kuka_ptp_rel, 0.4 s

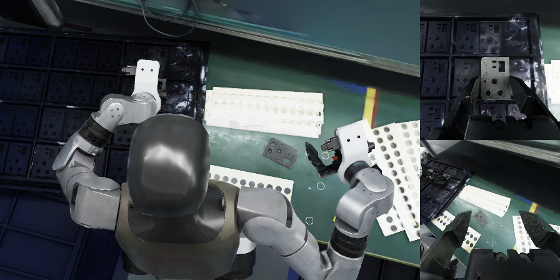R joints 25 -40 -70 -44 33 69 68, 169 -279 184, 75 32 -58, 37 -93 -4, 82. L joints -38 33 -26 -11 -100 55 74, 313 94 46, 55 -3 -83, -5 -100 0, 49. Camera -133 -55 1151, 29 1 -96, 4 -100 0

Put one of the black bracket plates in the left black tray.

L: PTP_REL {A1 1.59, A2 -0.19, A3 -0.56, A4 1.91, A5 4.74, A6 -1.46, A7 -4.77}
L: GRIP(38.9)
